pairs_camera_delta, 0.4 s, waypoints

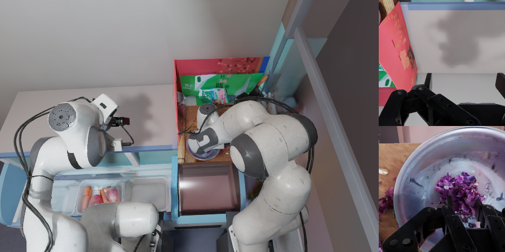R 83 103 1197, 2 51 86, -100 1 2, 32. L -296 -11 863, 2 3 100, -100 5 2, 87. Camera 1136, -2 -51 -86

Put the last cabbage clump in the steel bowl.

R: rotation rx=+0.0 ry=+0.1 rz=+0.0 grip=+11 | L: grip=+1
